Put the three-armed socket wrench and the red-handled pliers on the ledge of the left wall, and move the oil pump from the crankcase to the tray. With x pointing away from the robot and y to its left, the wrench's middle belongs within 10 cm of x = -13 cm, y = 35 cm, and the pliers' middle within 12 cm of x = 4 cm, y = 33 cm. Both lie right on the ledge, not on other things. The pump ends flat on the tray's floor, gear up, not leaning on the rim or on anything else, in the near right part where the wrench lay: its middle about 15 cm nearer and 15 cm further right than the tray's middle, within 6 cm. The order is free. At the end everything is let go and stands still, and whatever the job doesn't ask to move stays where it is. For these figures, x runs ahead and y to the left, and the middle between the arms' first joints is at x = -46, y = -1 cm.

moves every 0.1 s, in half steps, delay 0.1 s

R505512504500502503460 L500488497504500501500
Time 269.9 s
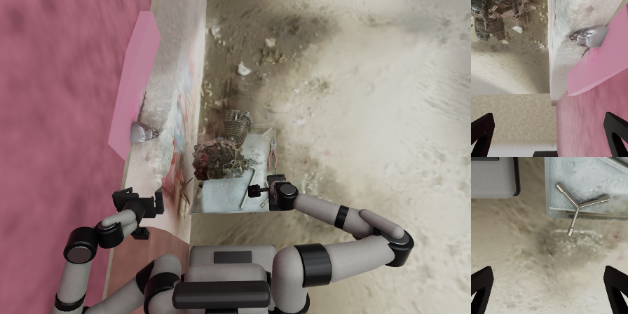C566 R534756322500600503496497600089e591670268 L428695312498565576400499499089e393706218

R514524508499504507460 L499478494508500499500
R523552516499506514461 L501452488518500499500
R537572521499510517482 L504434482526502500500e509530515
R549598526497516523500e508532496 L504408475536502500500e509536525
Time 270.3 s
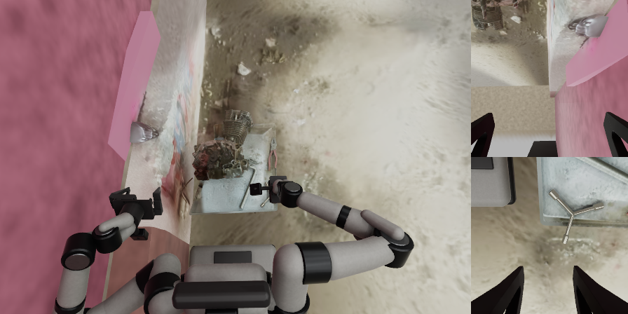C566 R536762326492600504498496600037e592673268 L428689310498558581400499499089e394708218

R550612530496516528500e504544501 L498390473544500502500
R555612533499516527500 L498390470544498502500
R543606529498514529500 L501400473538500500500
R529596518496512525500 L500410477534500499500e494506546
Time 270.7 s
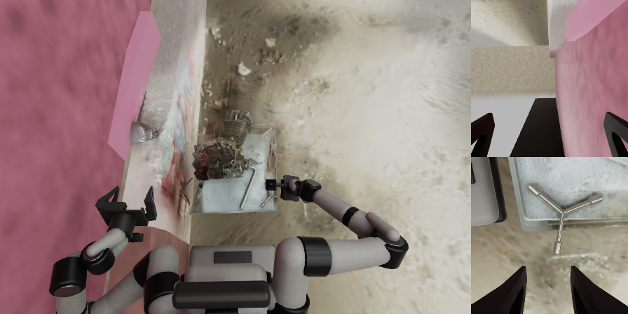C566 R547782334475597506509496600035e593682268 L428669305497534594400497498089e395713223

R528582517498510522500 L500420480530502501500e492504552
R519562515498508519500 L500436484524500501500
R516550512499508514500 L500454487517500501500
R509534505498504509500 L498470493511500499500
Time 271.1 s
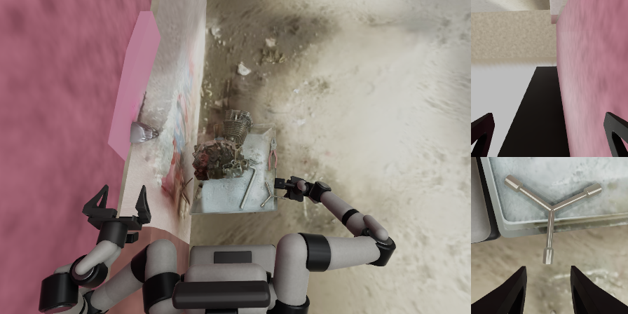C566 R553797338462592507515498599035e592693269 L429655301499515599400497499089e394713230

R503524500498502506500 L498476493508500499500e496502530
R498510499 L500486497e499504527
R501504498 L500492500
R502502497
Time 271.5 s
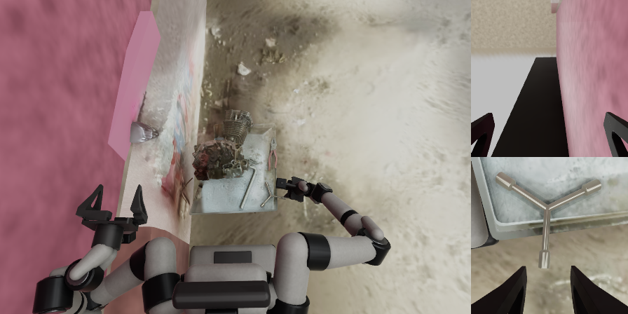C566 R553800339459591508516499599035e591696270 L428650300499510600400498499089e393713234

hold
R502502497
R502502497
R504502498
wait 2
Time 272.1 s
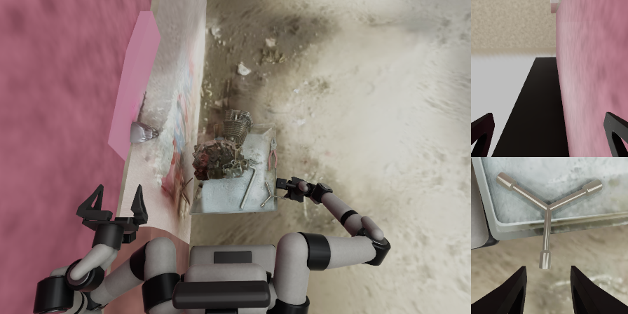C566 R553800339459591508516499599035e591697270 L428650300499510600400498499089e393713234

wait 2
R496512499500502500500
R490524500498504499500
R482544501497508498500
R475556503495510496500
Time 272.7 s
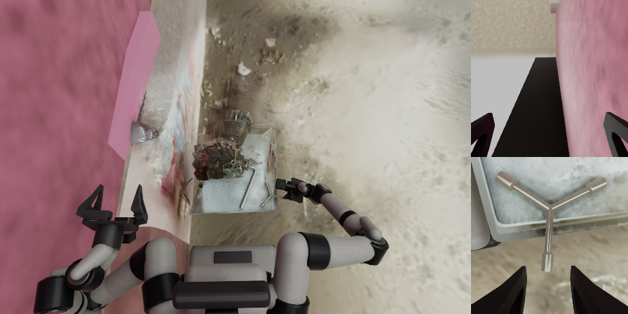C566 R552803338459591507518501598035e590699270 L428650300499510599400498499089e393713234

R476554501498506496500
R479546504500502497500
R487534507
R491528505
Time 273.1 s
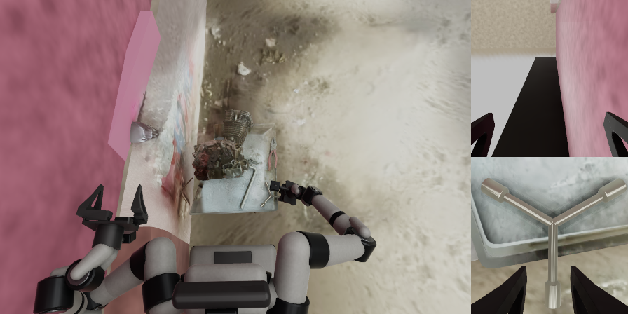C566 R547813339460591506522503598035e586707272 L428650300499510599400498499089e393713234

R492522504
R495516503
R499508504502500497464
R501502506502500497464
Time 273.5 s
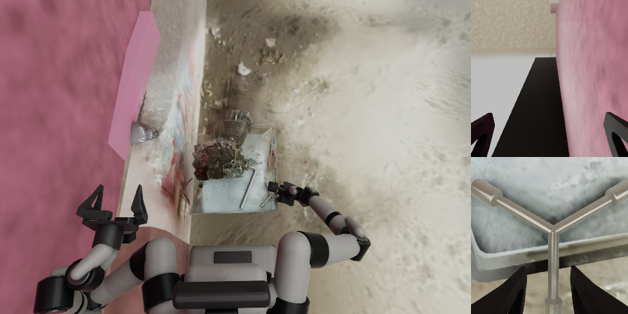C566 R546817339460591506522504597035e584710273 L428650300499510599400498499089e393713234

R501500506502500497480
R502502504501500498488
R502502504501500498488
R500500503501500498488
R500490503
R500480503
